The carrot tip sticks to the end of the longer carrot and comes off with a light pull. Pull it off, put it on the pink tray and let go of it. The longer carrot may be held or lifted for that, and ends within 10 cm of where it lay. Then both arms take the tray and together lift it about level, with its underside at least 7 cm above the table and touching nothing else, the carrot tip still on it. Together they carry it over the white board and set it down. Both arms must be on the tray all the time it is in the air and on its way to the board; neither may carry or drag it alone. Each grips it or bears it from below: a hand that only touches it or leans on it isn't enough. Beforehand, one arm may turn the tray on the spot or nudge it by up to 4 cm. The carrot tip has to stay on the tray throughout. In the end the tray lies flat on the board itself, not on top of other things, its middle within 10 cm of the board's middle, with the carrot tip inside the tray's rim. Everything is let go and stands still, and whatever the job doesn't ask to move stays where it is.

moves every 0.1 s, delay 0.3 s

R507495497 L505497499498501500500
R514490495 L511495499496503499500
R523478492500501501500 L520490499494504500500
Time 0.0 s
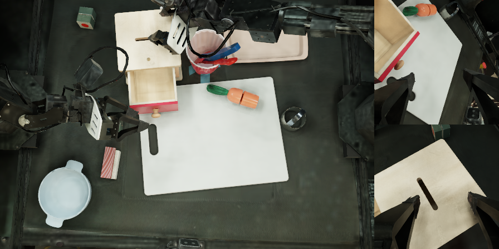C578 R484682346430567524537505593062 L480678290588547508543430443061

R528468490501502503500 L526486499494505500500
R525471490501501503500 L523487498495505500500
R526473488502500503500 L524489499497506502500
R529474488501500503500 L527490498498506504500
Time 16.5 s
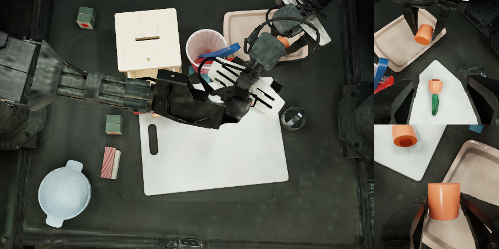C578 R558696339460588473445501584038 L543666313552567553578489438049

R499503507499508500490 L483494530491496499493
R499504509499509500490 L478497535490495500500
R500503506500507500490 L483499531493495500500
R500503507500507500490 L483506530493495500500
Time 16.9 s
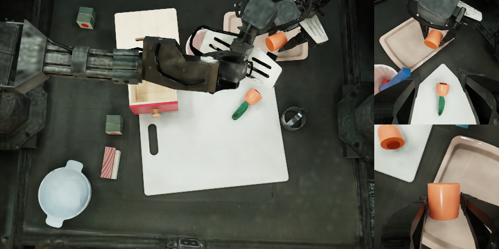C578 R557696342458588477454501589038 L539659322549572549581483444045

R499503507500508500490 L481512529491496500500
R499504508500510500490 L477514533490496500500
R500504505500507500490 L482510530493496500500
R501505505499507499490 L485514529493495500494
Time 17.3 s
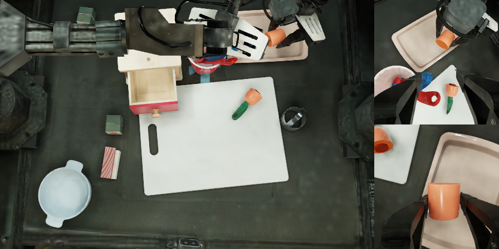C578 R557697346456588481462501593038 L532659332547577544583478449043

R501507505499508499490 L485521528491496501494
R500507507499510500490 L483526531490496501500
R501506504500507500490 L487519528492495500500
R502507504499507499490 L493523526492495500500
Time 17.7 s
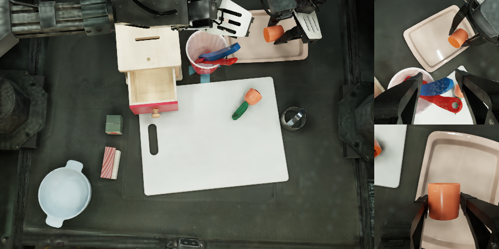C578 R556697348454588486472501596038 L526663340545581538585474455039

R501508504499508499490 L498529524491496500500
R501509505499510499490 L500538526490495501500
R501508503500507500490 L498535525492495502500
R501508502500507500490 L503536522492495502500
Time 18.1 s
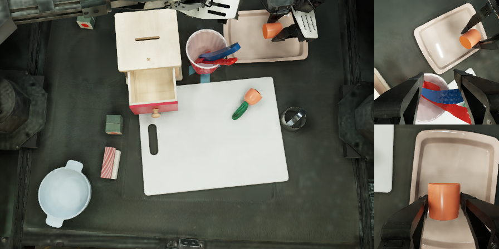C578 R556699351453588490481500598038 L522668348544584532587469461037

R501510502499508500490 L510538520491496502500
R501511501499509499490 L513540521490495501500
R501509500499507499490 L510532519492495501500
R501508499500505499490 L509528516493496500500
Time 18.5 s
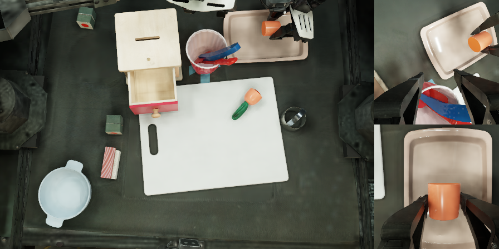C578 R555700354452588496491500600038 L522678355542587525589467468037

R501509497500504499490 L509526513494497501500
R500508496500504500490 L509525512495497501500
R499507494499503500490 L507522511496497500500
R500506494 L506518510496497500500
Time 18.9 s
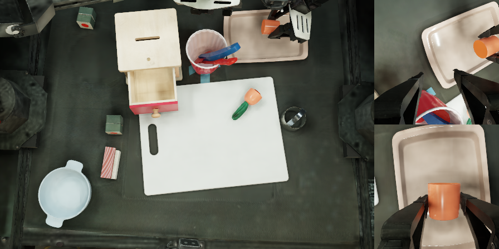C578 R556703356452588500501500600038 L525687359540590519590465474037

R500507494499502499490 L505516510497497500500
R500506495 L504515510497497500500
R500505495500501499490 L504514510497498500500
R500505494 L503514510497498500500
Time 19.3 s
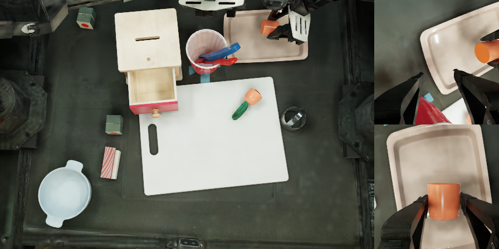C578 R556704356452587502505500600038 L528692360539591515591464477037

R500505494499501499490 L503514510497497500500
R500504494 L502511509498497500500
R501504494 L500510508
R501504494 L500508508
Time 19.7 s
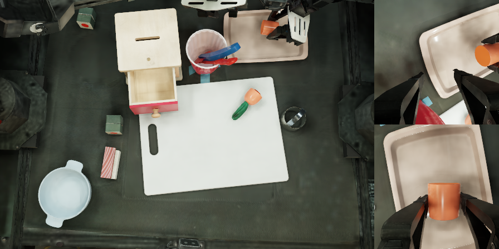C578 R556705356452588504508500600038 L529695361539591513591464479037

R500503494 L500507508
R500503495 L500507508
R500502497 L500507507
L500505506
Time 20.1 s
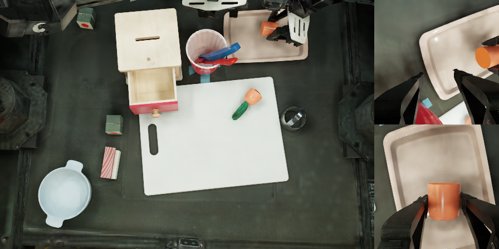C578 R556705356452588504509501600038 L529695361539591513591464479037

L500503504
L500502501
hold
hold
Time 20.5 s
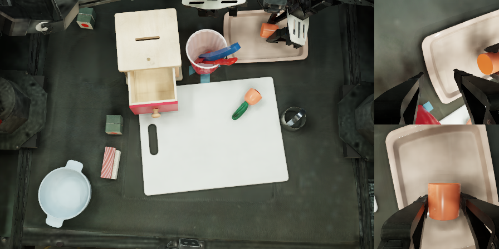C578 R556706355453588503508501600038 L529697363539591513591464481037

hold
R500508500
R500516500
R500517500
R500513500
R500508500500500500518
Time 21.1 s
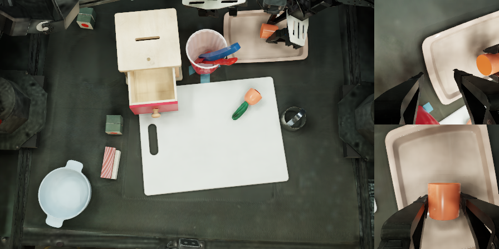C578 R556708355453588503508501600038 L529697363539591513591464481037

R500504500500500500518
R500501500501500500515
hold
hold
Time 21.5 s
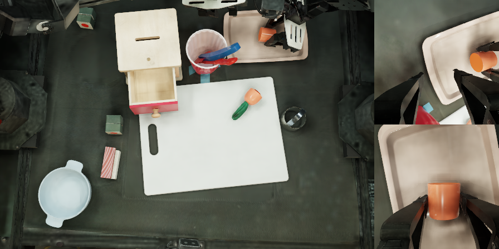C578 R556712355453588503508501600046 L529697363539591513591464481037

hold
hold
R501494501
R501489500
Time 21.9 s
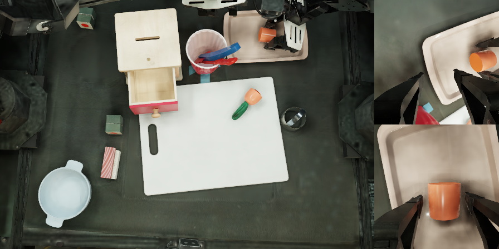C578 R556712354453588503509501600054 L529697363539591513591464481037

R502476501
R502464502
R504465504497506501500
R506471506494513501500
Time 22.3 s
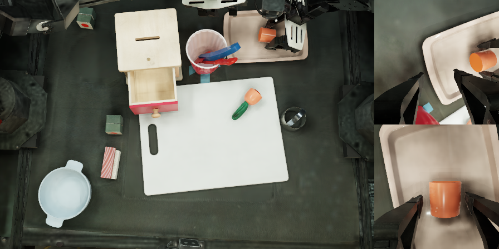C578 R556710354453588503508501600054 L529697363539591513591464481037

R511478508492517500496
R514482509492519500500
R516485510492519500494
R517488510492519500500
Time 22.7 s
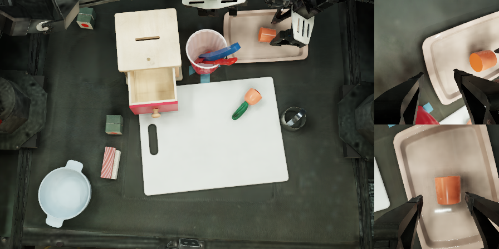C578 R558702352454589501517508598054 L529697363539591513591464481037

R519492509492519500495
R520494508492519500500
R521498507491519500500
R522500506491519500500
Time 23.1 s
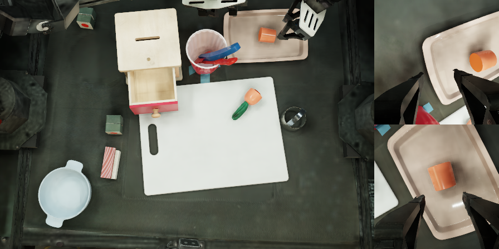C578 R563698354455589501539519590048 L529697363539591513591464481037

R521501506490520500495
R520502505490520499495
R520505505490520499494
R519507505490519499500
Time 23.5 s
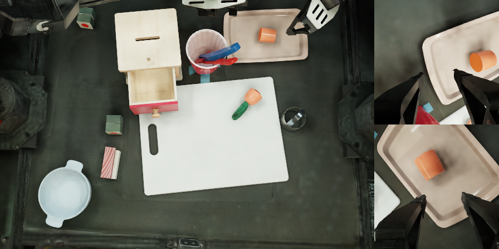C578 R570698355455589500558529576045 L529697363539591513591464481037

R519509505490519500495
R518511504490519500500
R517513504489520499500
R516515504489520499500
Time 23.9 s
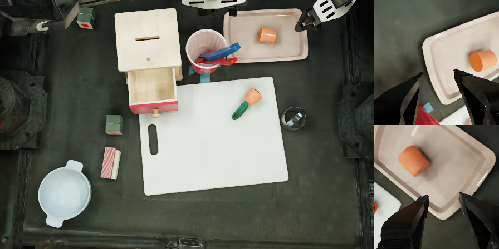C578 R576700356456590500574536557038 L529697363539591513591464481037

R514517504489519499500
R513518504490519499500
R510518503490518499500
R507516502491516499500
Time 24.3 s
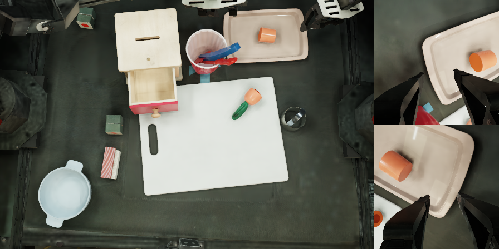C578 R581704357456590498585542533036 L529697363539591513591464481037

R504513502493514500500
R500508502496509500500
R497505501498504500500
R495503501
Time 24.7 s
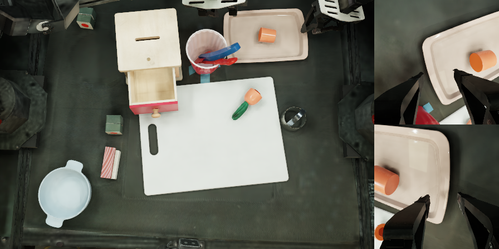C578 R583709357456590496589544511036 L529697363539591513591464481037

R493502500
R492501501
R494500502
R497500503
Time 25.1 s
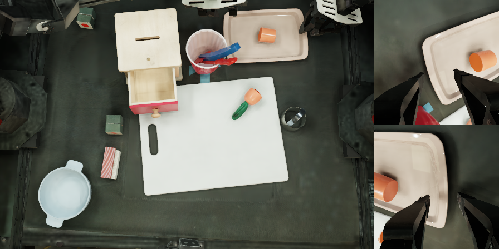C578 R582711357456590496590544505036 L529697363539591513591464481037

R498499504
R499499504
R499499504
R499499504
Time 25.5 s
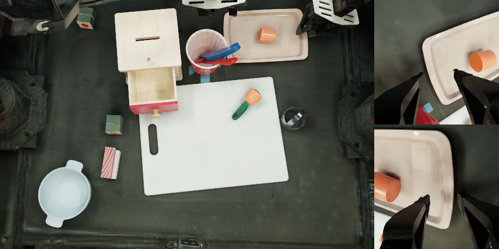C578 R581711357456590496590544505036 L529697363539591513591464481037

R499500503
R500500502
hold
hold
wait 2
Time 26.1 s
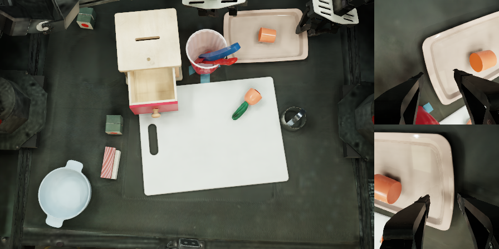C578 R580711357456590496590544504036 L529697363539591513591464481037

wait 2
R500501500
R500502500
R500502501500500500465
R500502500500500500465
R500501500500500500479
R500501500500500500487
R500500500500500500487
R500501500500500500487
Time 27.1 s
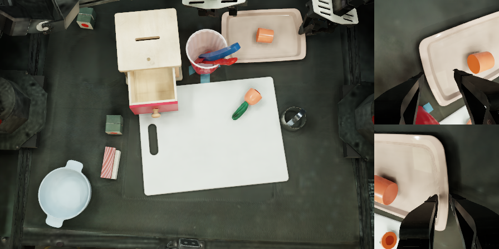C578 R580712358456590496590544504014 L529697363539591513591464481037

R502501499500502500490
R504501498500504500490
R508500494500508500490
R512500492500511499490
R511500493500509499490
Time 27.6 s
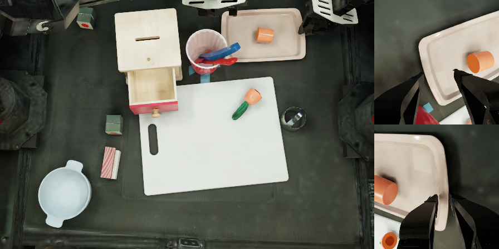C578 R580712358456590497590544504014 L529697363539591513591464481037

R511500494500509500490
R511500494499510500490
R511500495499510500490
R511500494499510500490
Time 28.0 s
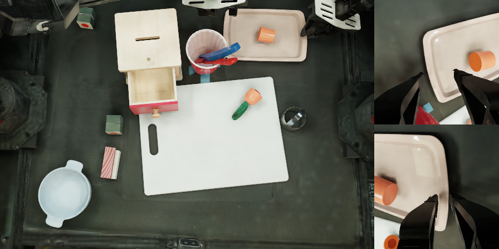C578 R582712356456590501590544496014 L529697363539591513591464481037

R510500494500510500490
R509500495500509500490
R508500496499507500490
R506500497499505500521
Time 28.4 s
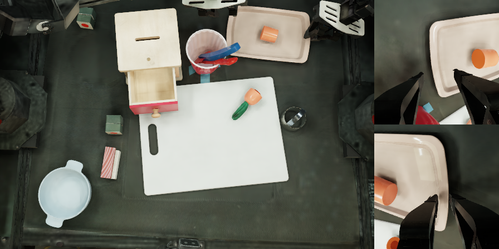C578 R584712354457590505589544488014 L529697363539591513591464481037

R505500498499503499521
R504500498499502500516
R503500497
R503500497
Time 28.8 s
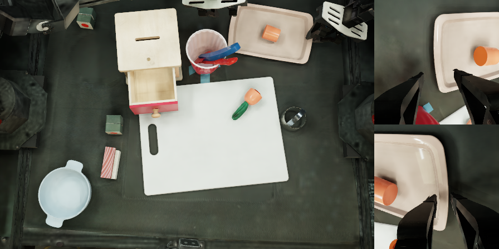C578 R586712354457590508588544483024 L529697363539591513591464481037

R502500497
hold
hold
hold
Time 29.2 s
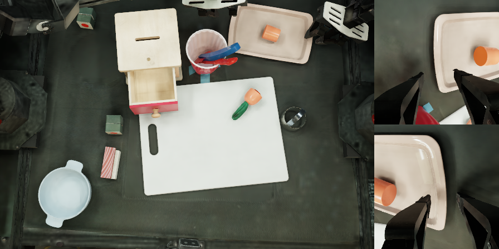C578 R586712353457590508588544481033 L529697363539591513591464481037

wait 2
R498499500 L504514500
R496499500 L508525500500499501500
R495499500 L508524500
R494499500 L508521498
R494499500501499499500 L508519498501500500500
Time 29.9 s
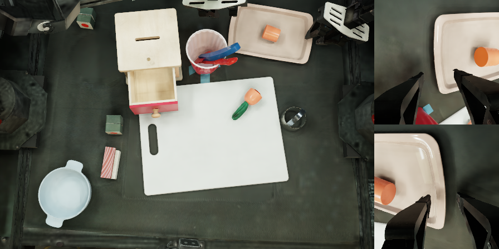C578 R586712353457590508588544481033 L530699363539591513591464482037

R494498501 L508520498
R494498501 L508517496500500500500
R495498502 L508513495
R496498502 L509508495
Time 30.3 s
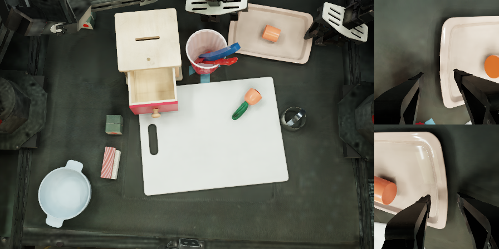C578 R586712353457590507588543481033 L531707365538592514592465484037

R496498502 L510504495
R496498502 L511502493
R497499502 L511502493
R498499503 L511502493
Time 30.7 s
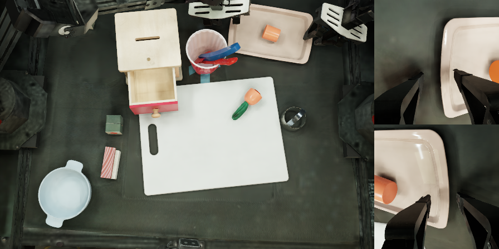C578 R585711352458590507588543481033 L533711365538592514592464484037

R498499502 L508502494
R499499502 L505501494
L503501495
L503500496
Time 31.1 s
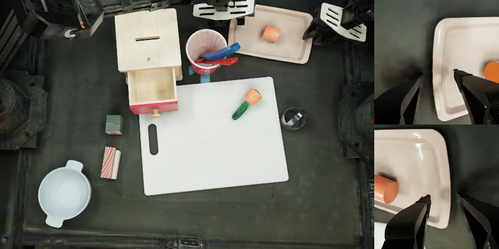C578 R585711353458590508588543482033 L536711364538591514592464484037

L503500496
L503501495
L502500496
L502500497
hold
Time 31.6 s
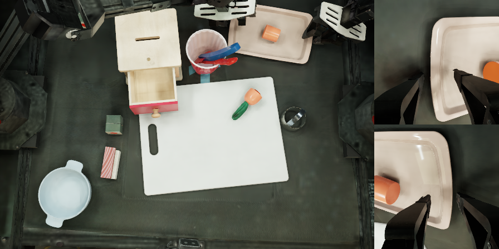C578 R584711353458590508588543482033 L536711364538591514592464484037

hold
hold
hold
R498503499 L499501501
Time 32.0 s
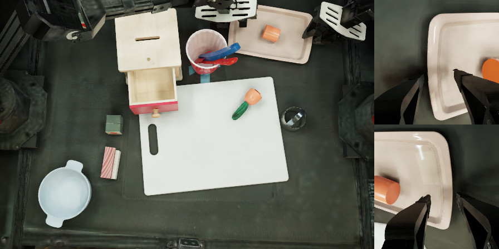C578 R584711353458590508588543482033 L537711363538591514592464483037

R497504500 L500503500
R498504500500499500467 L500503500500500500463
R499503500500499500467 L499502500500500500463
R499502500500500501480 L501500499500500499478
R497501498499499501486 L504499492500501499486
R497501498499499501486 L504499493500501499486
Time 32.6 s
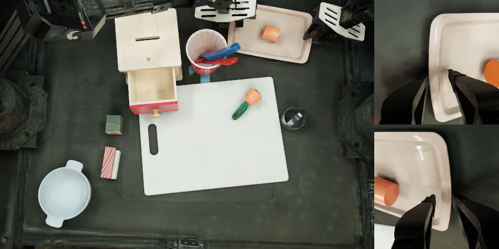C578 R584712354458590508588543482018 L536712364537592514592465484019

R497501497499499500487 L505498492500501498486
R497500498 L505499492
R497501497 L504499492
R497501497 L504499492
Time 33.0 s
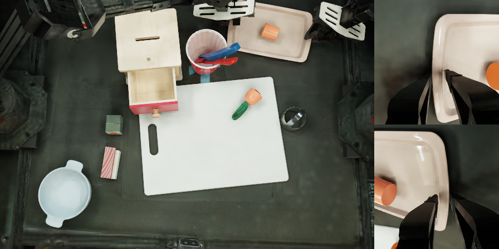C578 R584712354458590509588543482015 L536713365537592515592465484015

R497500497 L504498492
R497501497 L504498492
R497501497 L504498492
R497501497 L504498492
R497500497 L504498492
R498499499 L503497497500500499490
R498498501500500500490 L501495502
R498490504 L501488504
R498483506 L501481506
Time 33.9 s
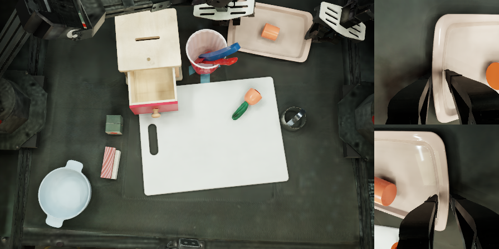C578 R585712354458590509589543482015 L536713365537592515592465484015

R498470509 L501467509
R496459512 L499455512
R493446513 L495441511
R489439512 L492434509
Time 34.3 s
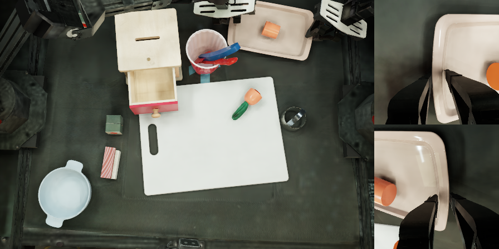C578 R585709355459591507589542481015 L536710366537592514592465484015

R484435505 L487430504
R480435500 L484430499
R476437493 L479432492
R473440488 L476435487
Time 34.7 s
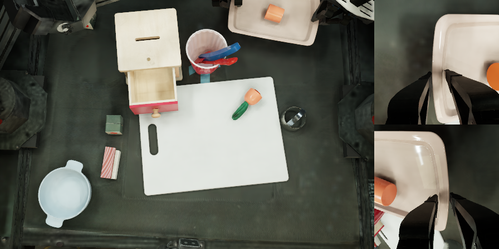C578 R583692358459591507589542480015 L534693369537592514593465484015

R469444481 L472439478
R466447476 L470443473
R464453470 L469448465500499499490
R464458466 L468453460
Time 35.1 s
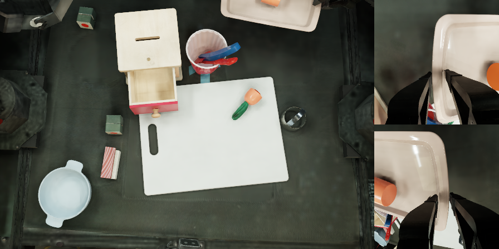C578 R575672356459591508589542480015 L526673367537592515593466484015

R467469465501497501490 L472464458
R471477466501497501490 L476473459
R474483468500497500490 L480480461500499498490
R476487467500497500490 L482484459
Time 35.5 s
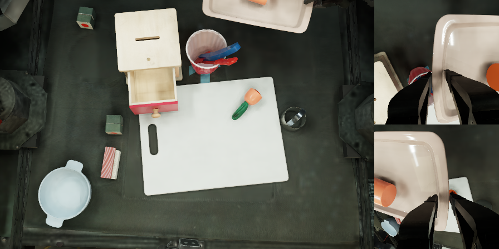C578 R564656346459591509589542480015 L515657357536592515593466485015

R477491465501497501490 L484488457
R478494465501497501490 L485491457500500498490
R481499464 L488495456
R482503464 L489500456500500498490
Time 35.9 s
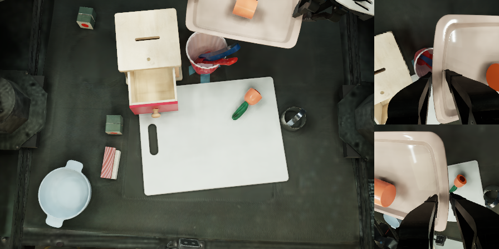C578 R556651334459591508589542482015 L507651345535592516593467487015

R484506464500497500490 L491503456
R486510463 L494508455500500498490
R488514463 L497510455
R489515463501498501490 L498512455500500498490
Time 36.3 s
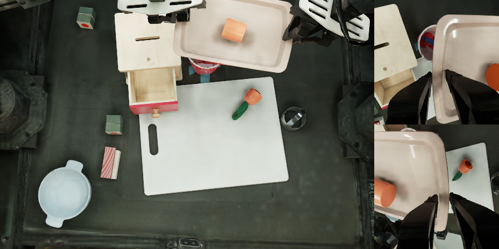C578 R550650322459591508589542483015 L501650331535592517594467488015

R491517464 L500514456
R492519465501498501490 L501516458
R492519467 L502516459
R493521468501498501490 L503518459501501498490
